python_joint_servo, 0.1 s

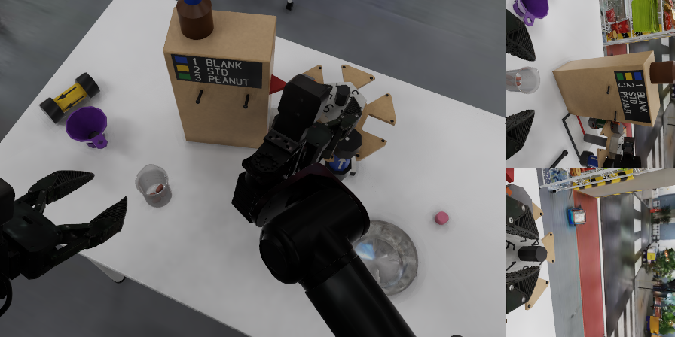R joints -42 -1 60 -81 -51 16 -73, 613 60 188, 93 -14 -34, -15 -99 0, 35. L joints 58 20 36 -158 38 39 -4, 317 304 189, 85 -14 -50, -17 -99 -1, 61. Camera 158 -4 826, 39 19 -90, 43 -90 0
right.servo_j([-0.734, -0.010, 1.043, -1.422, -0.891, 0.280, -1.267])
right.gripper.move(0.035)
left.servo_j([1.011, 0.348, 0.620, -2.757, 0.662, 0.673, -0.069])
left.gripper.move(0.061)

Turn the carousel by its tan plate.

right.servo_j([-0.743, -0.006, 1.042, -1.392, -0.891, 0.272, -1.249])
right.gripper.move(0.036)
